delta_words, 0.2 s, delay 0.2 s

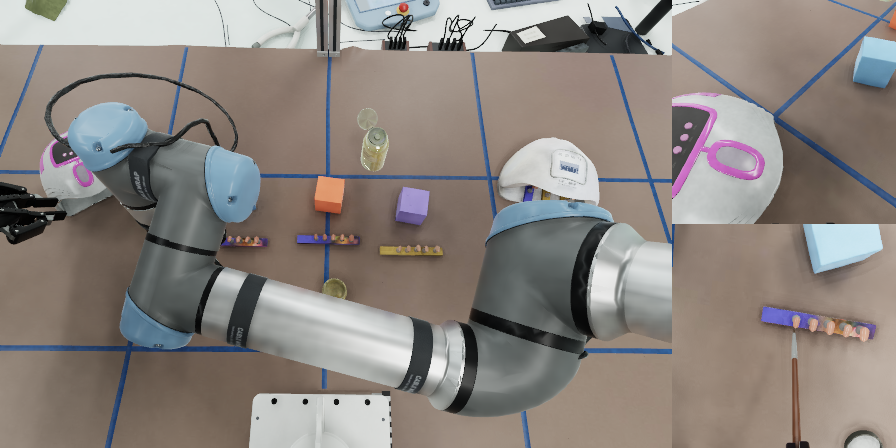R -230 638 171, 2 98 -18, 99 0 16, 5. L -537 666 274, 47 80 38, 64 0 -77, 35. Camera 796, 2 94 35, 100 -2 0

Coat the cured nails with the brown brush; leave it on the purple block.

R right 1 up 11 near 9 tipaway 0 close 5 L right 0 close 1
